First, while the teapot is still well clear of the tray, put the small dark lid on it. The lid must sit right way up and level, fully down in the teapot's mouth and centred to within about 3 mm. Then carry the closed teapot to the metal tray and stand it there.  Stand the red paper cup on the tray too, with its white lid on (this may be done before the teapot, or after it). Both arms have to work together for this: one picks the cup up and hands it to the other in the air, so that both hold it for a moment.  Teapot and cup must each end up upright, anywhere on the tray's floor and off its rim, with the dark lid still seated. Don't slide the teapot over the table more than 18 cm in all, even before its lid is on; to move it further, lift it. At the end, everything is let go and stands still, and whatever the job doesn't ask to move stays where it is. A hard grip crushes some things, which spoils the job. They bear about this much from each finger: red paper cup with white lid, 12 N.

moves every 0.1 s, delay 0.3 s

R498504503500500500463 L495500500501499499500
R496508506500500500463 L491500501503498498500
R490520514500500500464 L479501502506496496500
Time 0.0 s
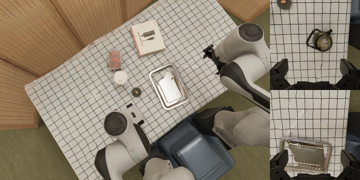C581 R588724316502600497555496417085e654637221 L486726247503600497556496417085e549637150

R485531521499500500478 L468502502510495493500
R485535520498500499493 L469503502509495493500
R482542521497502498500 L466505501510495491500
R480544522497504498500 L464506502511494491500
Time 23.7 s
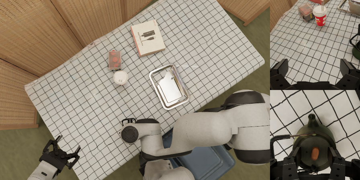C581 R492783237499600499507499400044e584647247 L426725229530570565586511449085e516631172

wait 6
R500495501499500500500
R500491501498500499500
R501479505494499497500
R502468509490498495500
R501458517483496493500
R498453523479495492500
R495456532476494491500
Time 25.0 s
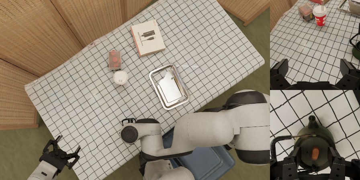C581 R494780237502600497507497400044e586646249 L426725229530570565586511449085e516631172

R492462537474494491500
R486475539473494491500
R480486539473494491500
R477498525479496494500
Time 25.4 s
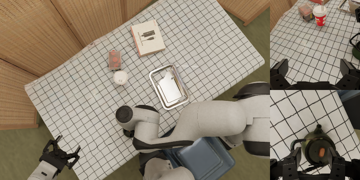C581 R497766247514597479509477403044e590643255 L426725229530570565586511449085e516631172

R469516517479496494500
R465528511477495493500
R467540499476495493500
R467546494477496494500
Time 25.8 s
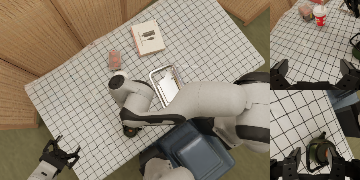C581 R497759260523589462509459409044e586647263 L426725229530570565586511449085e516631172

R471542492481497497500
R477536487486498499500
R482526486489499501500
R485518485491500502500
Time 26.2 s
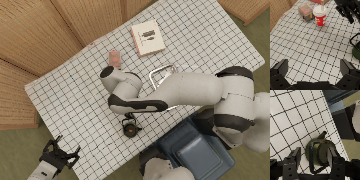C581 R494769260533579449507444418044e576658269 L426725229530570565586511449085e516631172

R487513487492500503500
R487511490493500503500
R487512492493500504500
R488513492494501504500
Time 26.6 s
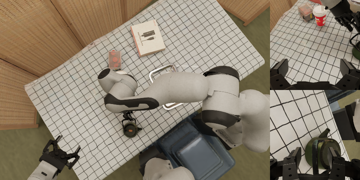C581 R493776256536576446507440420044e571665271 L426725229530570565586511449085e516631172

R489515491494501504500
R489516490494501504500
R489515491495501504500
R489515492495501504500
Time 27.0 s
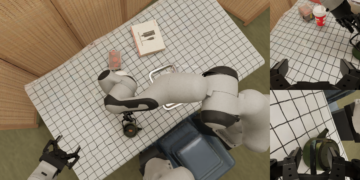C581 R493777255536575445507439421044e570665271 L426725229530570565586511449085e516631172

R489514493495501504500
R489512494495501505500
R488511495495501505500
R488510495495501505500
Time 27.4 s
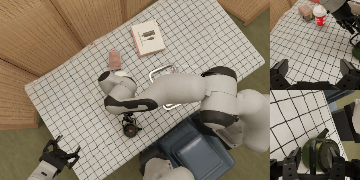C581 R493778254537575445507438421044e570666271 L426725229530570565586511449085e516631172

R489510495495502505500
R489510495495502504500
R491509497496501503500
R494507498497501502500
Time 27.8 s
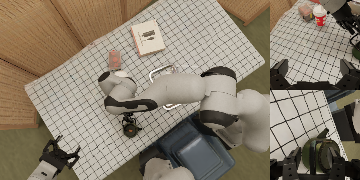C581 R493779253536575444508438422044e570667272 L426725229530570565586511449085e516631172

R495503500
R496499501
R496497502
R497496501
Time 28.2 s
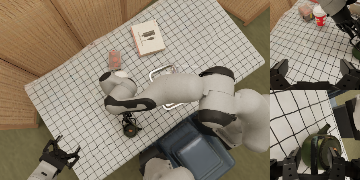C581 R491782252533574441508436424044e569668272 L426725229530570565586511449085e516631172

R498497500
hold
hold
hold
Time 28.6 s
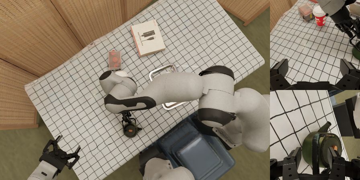C581 R490781253532574441509435424044e569668273 L426725229530570565586511449085e516631172

R502500500
R502500500
R502500500
hold
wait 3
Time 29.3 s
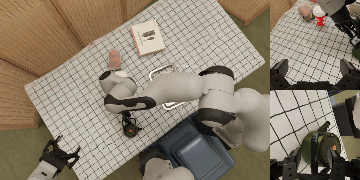C581 R490781252533574441509435424044e569668273 L426725229530570565586511449085e516631172

R501500501501502500500
R502500502501503500500
R504500503501507499500
R506499503501510499500
R507499502501511500500
R508498502501510501500
R509497501501508501500
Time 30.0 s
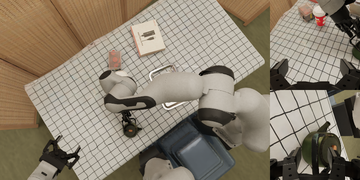C581 R490781253532573440505435424044e569668273 L426725229530570565586511449085e516631172

R509494501502506501500
R509493500502504501500
R508493500502503502500
R507493499502503502500
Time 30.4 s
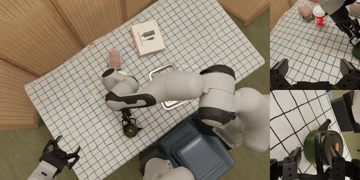C581 R491782254528572437500435424044e570668274 L426725229530570565586511449085e516631172

R509494499
R510497498
R510501498
R507504497
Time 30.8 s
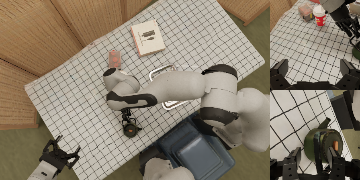C581 R490780254525574438500436423044e571666273 L426725229530570565586511449085e516631172

R503505498
R500504498
R497502499
R496501499
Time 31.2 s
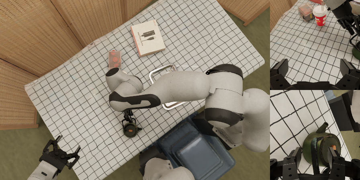C581 R493780254525575438498437423044e573663273 L426725229530570565586511449085e516631172

R496501500
R496501500
R496502501
R496502501
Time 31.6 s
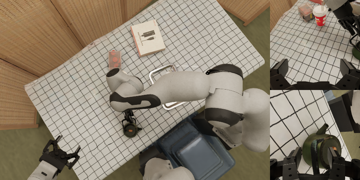C581 R493780253525574438498436423044e573663273 L426725229530570565586511449085e516631172

R496502501
R496502501
R497502500
R498502500
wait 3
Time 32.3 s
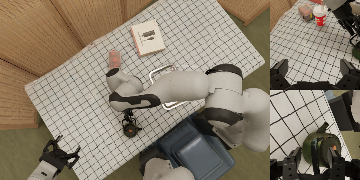C581 R493780253525574438499436423044e573663273 L426725229530570565586511449085e516631172

hold
R501498500
R501498500
R503498500500501499500
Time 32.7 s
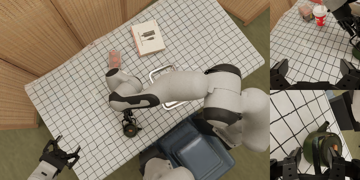C581 R492781253525574438498436423044e572664273 L426725229530570565586511449085e516631172

R504498500500503499500
R507498500500508499500
R510497500499512499500
R512498501500512500500
R515497501501511500500
R514495500502508500500
R513493499503506500500
R511493498503504500500
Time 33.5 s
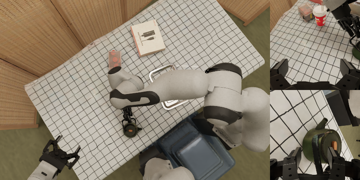C581 R492782254519572434491434425044e573663274 L426725229530570565586511449085e516631172

R510493498503503500500
R509494498503503500500
R509495498502503500500
R510496498
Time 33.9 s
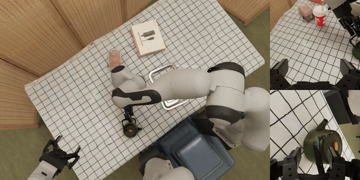C581 R493781254518572433489434426044e574662274 L426725229530570565586511449085e516631172

R510498498
R509500498
R505502499
R502503500
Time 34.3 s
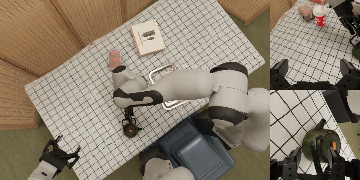C581 R494779254516574434488435425044e576660273 L426725229530570565586511449085e516631172

R499503501
R498502501
R497502501
R497502500
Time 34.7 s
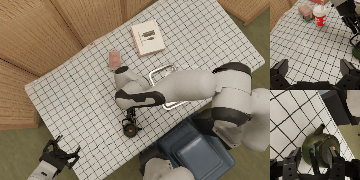C581 R496780253516574434487436424044e577658273 L426725229530570565586511449085e516631172

R497502500
R497502500
R497502500
R497501500
R497501500
R497501500
R497501500
R497502500
R498501500
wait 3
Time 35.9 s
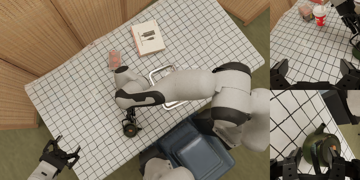C581 R495780254516574434487436425044e577658273 L426725229530570565586511449085e516631172

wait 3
R499499499500495500500
R497500499500491500500
R492502498501484500500
R489505500502477500500
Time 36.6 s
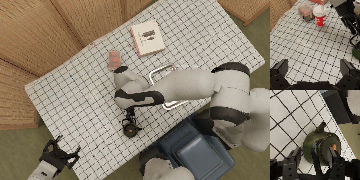C581 R495780253516573434487435425044e576660273 L426725229530570565586511449085e516631172

R488508502503477500500
R488509503502479500500
R491509505502486500500
R496508507503491499500
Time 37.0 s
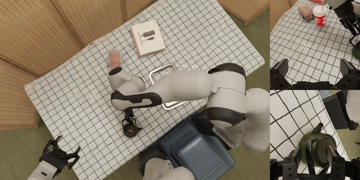C581 R493778252526573436500434425044e573663273 L426725229530570565586511449085e516631172

R499506508503494499460
R502503508503495499460
R503502508503496500460
R503502507504496500471
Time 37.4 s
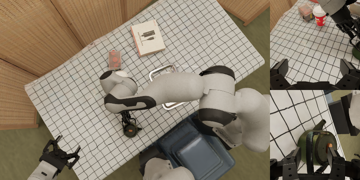C581 R490780251531572438507433426043e569668273 L426725229530570565586511449085e516631172

R503501505503497500485
R502501503502498499492
R502501503501499499492
R502501502501500499492
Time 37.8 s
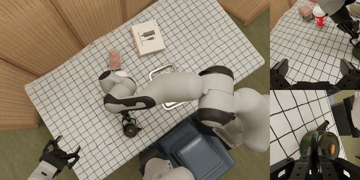C581 R490781252533573440509435425008e569669273 L426725229530570565586511449085e516631172

hold
hold
hold
hold
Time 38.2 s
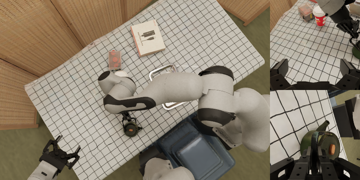C581 R490781253534574442509436424008e569669273 L426725229530570565586511449085e516631172

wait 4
R501500500502501500492
R501499499503501500492
R501496498508500501492
R501493497512500502492
R501489495519500504492
R501484493524500505492
R502481490527500507492
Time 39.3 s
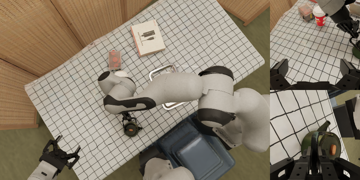C581 R490781253535576446508440421008e569667270 L426725229530570565586511449085e516631172

R504478488528500507492
R506478487528500508492
R507478487527501508492
R508479487527501508492
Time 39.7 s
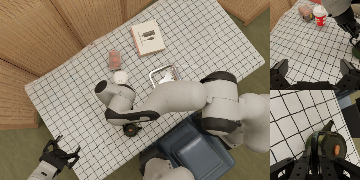C581 R489778251534589468511463408008e571661263 L426725229530570565586511449085e516631172

R509479487526500508493
R509480486526500507493
R509481485525500507493
R510477487523500507493
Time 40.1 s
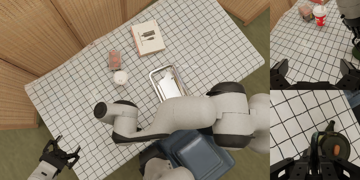C581 R489775248531595493512489401008e574656254 L426725229530570565586511449085e516631172

R510473489520499507493
R516464499515500506493 L503503503500500499500
R523456508511502504493 L506506507501499499500
R532453519506504503493 L511513514503498498500
